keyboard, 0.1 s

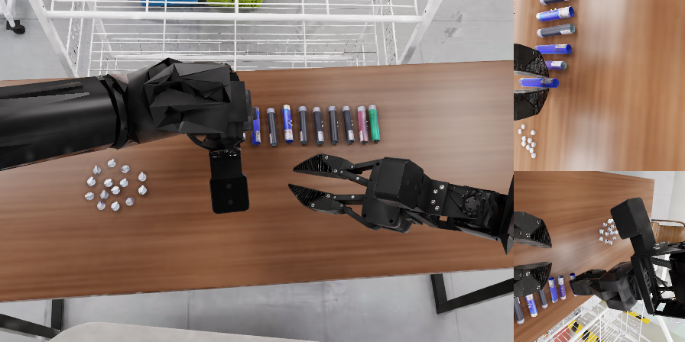R 97 757 263, -77 54 34, 26 -21 94, 19. L -11 829 375, 1 95 32, -99 4 -11, 13. Camera 901, 5 94 34, 100 -5 0

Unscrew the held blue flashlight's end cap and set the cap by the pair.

R> d3 s1 k1 e1 j1 L> f4 s1 e2 j1 x13
